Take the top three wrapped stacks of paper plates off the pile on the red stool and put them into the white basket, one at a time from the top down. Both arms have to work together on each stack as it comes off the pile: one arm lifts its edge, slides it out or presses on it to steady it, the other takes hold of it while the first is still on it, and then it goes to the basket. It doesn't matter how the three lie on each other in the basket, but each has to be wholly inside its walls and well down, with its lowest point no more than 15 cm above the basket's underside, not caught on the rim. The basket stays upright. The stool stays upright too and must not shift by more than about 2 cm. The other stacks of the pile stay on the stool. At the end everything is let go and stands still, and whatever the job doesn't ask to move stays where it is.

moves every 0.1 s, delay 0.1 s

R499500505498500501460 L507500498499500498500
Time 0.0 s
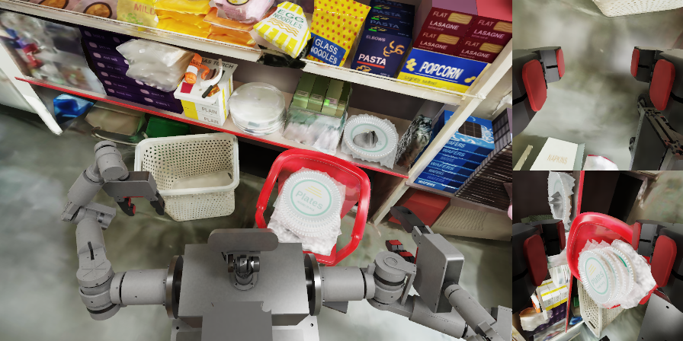C558 R622738344498562579503579438106e663725251 L390806391501600501600499498106e352742360

R498502510496499502460 L517499496499501495500
R496503520493498505460 L532497493498503491500e493491497
R493503527491498507460 L544496490497503488500e493490498
R488505534489498508496 L556492486495504485500
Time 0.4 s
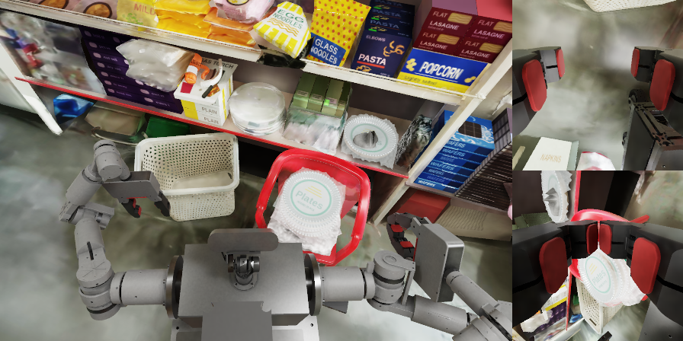C558 R621738350494567574500574433020e663719253 L398805389509600498600491497106e351741359

R484507538487499508473 L566488483494504483500
R479509537486500509500 L571485481494505482500
R476510535487500509500 L571483481495505482500
R474512533488501508500 L571481481495504481500e513514504
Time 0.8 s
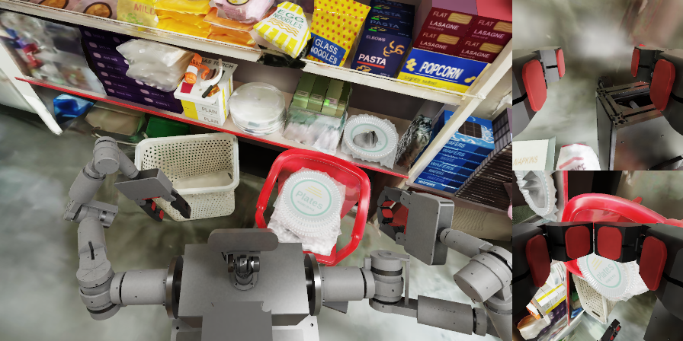C558 R613740366484577561493561421001e661700258 L424800383532594490594467494106e354743361

R472513531488501508500 L570480481495504481500
R469514529488502507500 L569479482495504482500
R468515527488502507500e478450536 L570478482495504482500
R468516525488502507500 L570477482495503482500
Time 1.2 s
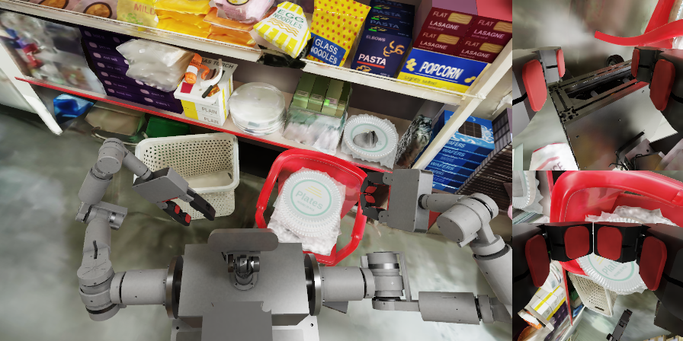C558 R602745379477584548485546412001e654679269 L453792376554582482582444492106e361750362

R467515525489503507500 L570477482496503482500
R466517524489503506500 L569477482497503482500
R466517523489503506500 L569478483497502482500
R466519522488504506500 L570478484497502482500
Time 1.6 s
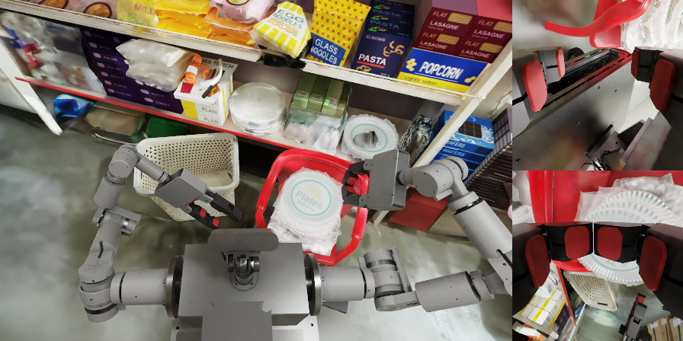C558 R588751390471589536478530407001e645664287 L481784370572565476565425494106e370761362

R466520521489504506500 L570478485497501482500
R467522519489503506500e488495554 L569480487498500482500
R468523519489504506500e491501556 L568481488500499482500
R472522516490504505500 L558485490500498485500
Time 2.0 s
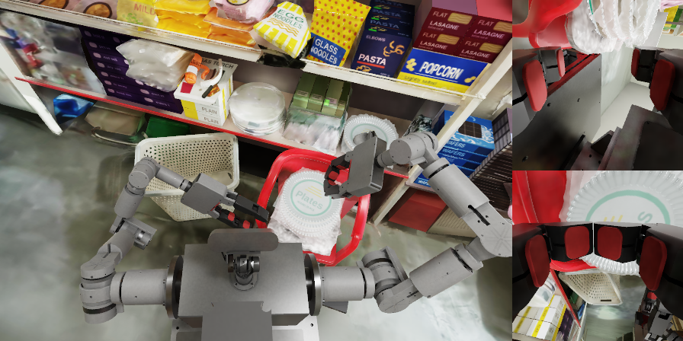C558 R574759399464590523472513405001e638658308 L510776365586544474545411495106e383774358

R476520513491503504500 L549488493500498487500
R483514509494502503500 L537491496501498490500
R489510505496501502500e503509522 L528492496501498492500
R495505502e508509513 L521493497501499494500
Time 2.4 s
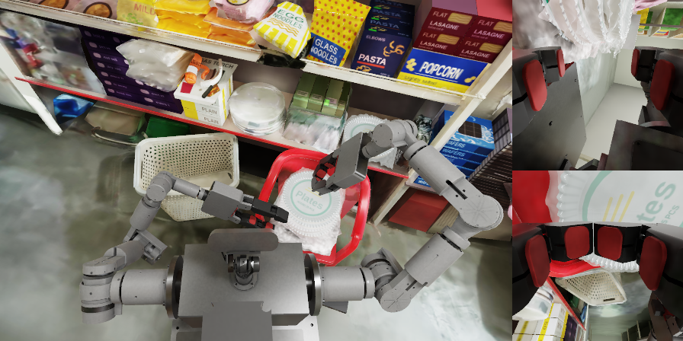C558 R565765404461591515468502405001e633660323 L529773363592530477530405495106e393784351

R500503500 L519494497500499495500e503506494
L511495498500499497500e498503497
L503496500
L500497500
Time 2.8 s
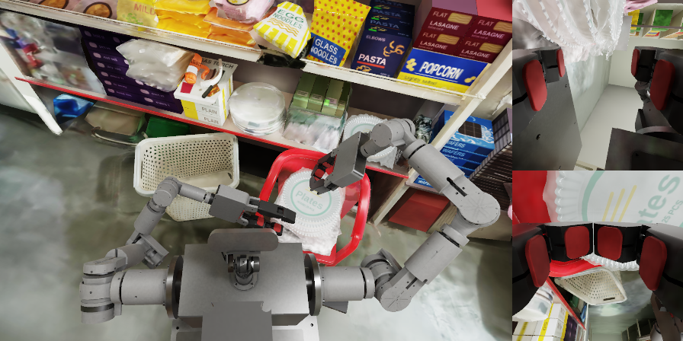C558 R564766405460591515468501405001e635662326 L535772362594526478525403495106e395787348

L501497500
L501497500
L501497500
L501498499
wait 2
R502504501
R503508502
R502510501
R501511500
